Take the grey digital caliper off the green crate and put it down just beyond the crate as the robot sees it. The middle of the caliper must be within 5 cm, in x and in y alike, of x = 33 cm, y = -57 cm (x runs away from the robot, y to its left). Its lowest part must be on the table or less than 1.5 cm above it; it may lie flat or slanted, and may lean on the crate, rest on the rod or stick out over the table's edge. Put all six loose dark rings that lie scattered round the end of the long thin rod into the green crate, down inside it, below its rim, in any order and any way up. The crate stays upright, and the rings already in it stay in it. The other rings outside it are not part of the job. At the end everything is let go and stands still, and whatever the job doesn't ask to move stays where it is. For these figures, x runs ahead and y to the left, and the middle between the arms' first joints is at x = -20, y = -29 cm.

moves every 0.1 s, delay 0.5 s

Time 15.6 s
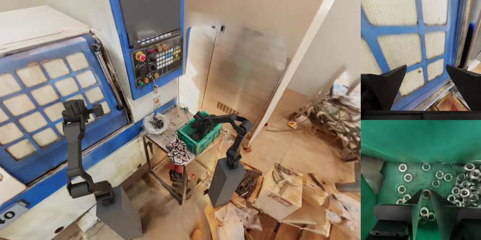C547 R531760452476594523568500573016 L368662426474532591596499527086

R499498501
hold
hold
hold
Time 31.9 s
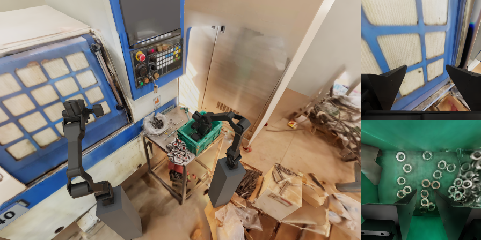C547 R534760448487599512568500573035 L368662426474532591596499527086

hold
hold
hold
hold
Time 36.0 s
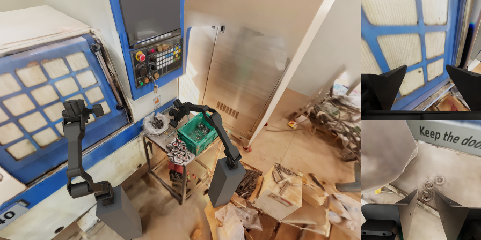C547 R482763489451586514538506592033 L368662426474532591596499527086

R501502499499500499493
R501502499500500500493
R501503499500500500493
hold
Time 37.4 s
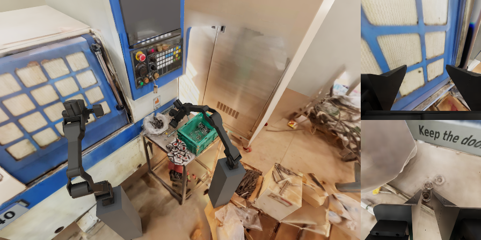C547 R482763489451586514538507592015 L368662426474532591596499527086

R543451476498509492490
R547459473498509492490
R548462472497509493490
R551481468498509494490
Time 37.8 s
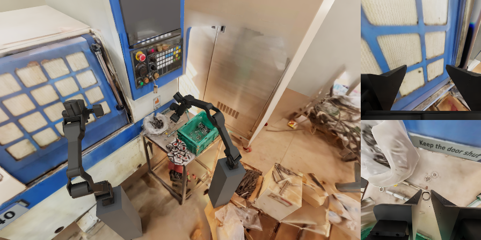C547 R490741484462591513547507588015 L368662426474532591596499527086

R553498465498508494490
R549520467499506496490
R544531469500505497490
R535542475500504498490
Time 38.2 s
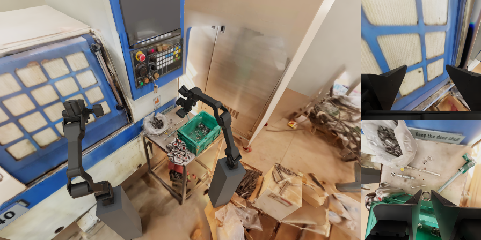C547 R506725475474595514557504582015 L368662426474532591596499527086

R528544479501503499490
R519545487
R512545493501501499490
R505539499
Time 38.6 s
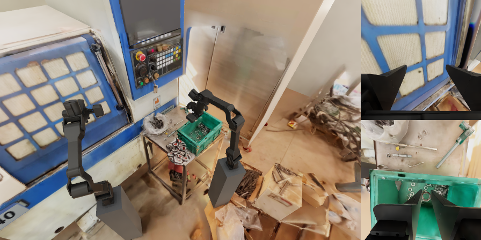C547 R526727461483598512565502576015 L368662426474532591596499527086

R501534501500501500490
R498523503
R498515503
R498505503501500500519
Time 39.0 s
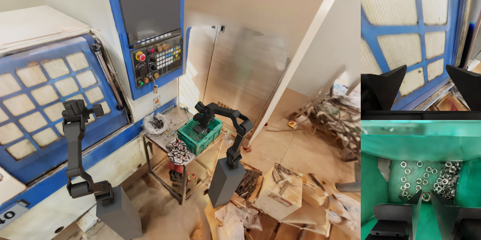C547 R537748453486598512568500573015 L368662426474532591596499527086

R499500502501500500519
R499497503501500501516
R499497502
R498497502
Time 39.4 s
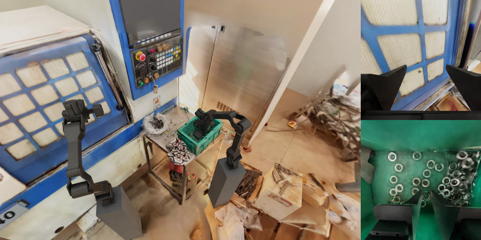C547 R538758452488599512568500573015 L368662426474532591596499527086

R498497502
R498497502
R499499501
hold
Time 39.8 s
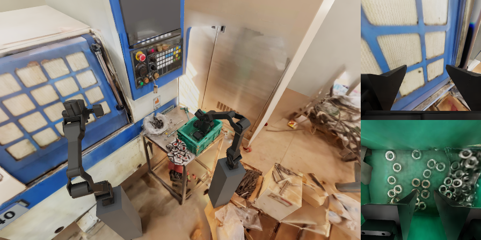C547 R538760452488599511568500573034 L368662426474532591596499527086

hold
hold
hold
R501489500
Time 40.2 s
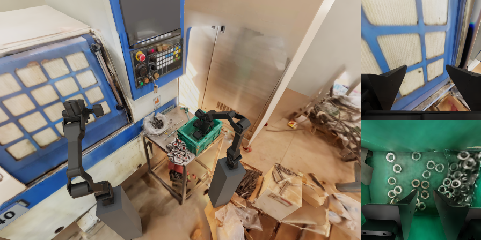C547 R538759453487598512568500573033 L368662426474532591596499527086

R501479499
R497459501501499502505
R494445503502499502505
R484439512502498503505
R475441518502496503500
R467449526502495503500
R461455530502493504500
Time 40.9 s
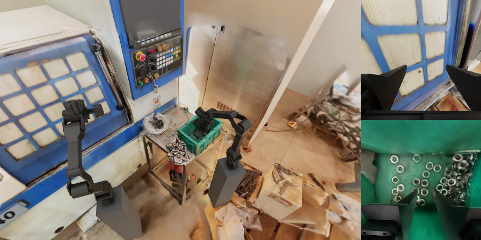C547 R538751453487598512568500573034 L368662426474532591596499527086

R454472536502491506500
R449484538503489507500
R448507537504487509500
R449523535506485510500
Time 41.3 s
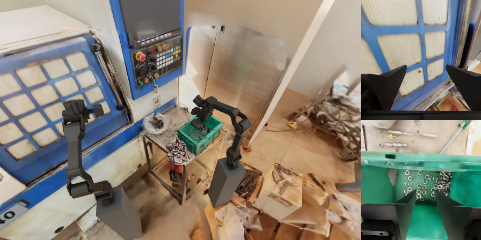C547 R530730459482597514566501575037 L368662426474532591596499527086

R452536532506485511500
R454539530505486511500
R461541525505486510500
R465541522505486510500
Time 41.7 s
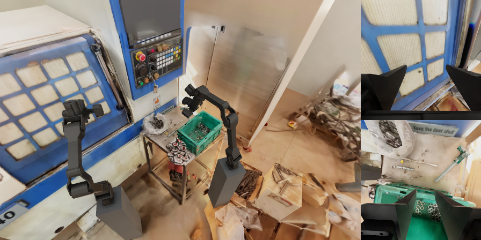C547 R509722475471594514553504585037 L368662426474532591596499527086

R474536517505488509500
R481532512504489508500
R488523507503492505500
R492516505502495503500
